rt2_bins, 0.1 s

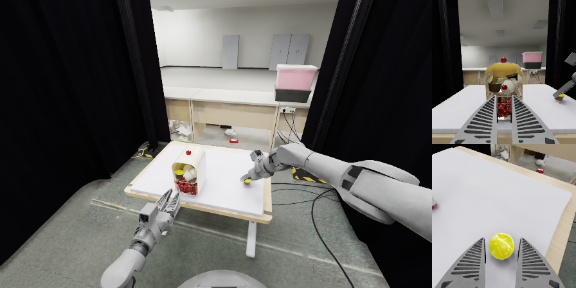R 621 -149 42, 57 22 -79, 36 -93 0, 71. L 423 204 135, 97 -23 -4, -23 -97 -1, 28. Base. Camera -119 27 684, 87 0 -50, 0 -100 0

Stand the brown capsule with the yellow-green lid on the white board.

0 125 128 136 128 128 128 101 128 128 128 128 128 128 191 128 128 128
